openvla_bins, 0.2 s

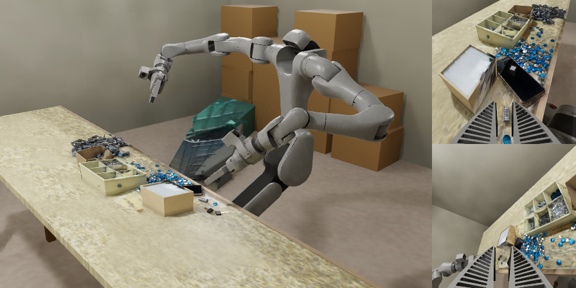R -280 -205 2074, -3 61 -79, -42 71 56, 23. L -21 128 1679, -68 52 52, 43 -30 85, 24. Camera 797, 0 -94 -34

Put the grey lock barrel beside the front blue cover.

128 128 128 128 128 128 51 130 124 125 128 128 128 53
